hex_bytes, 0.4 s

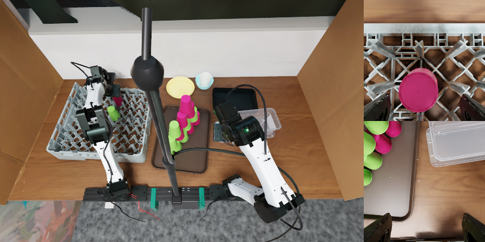R 162 711 362, 2 90 44, 100 1 -6, 60. L -402 878 719, 4 85 53, 100 -1 -6, 60. Camera 1010, -1 86 51, 100 2 0

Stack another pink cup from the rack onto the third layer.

80080080080080080054576F7BE95C80080080055B
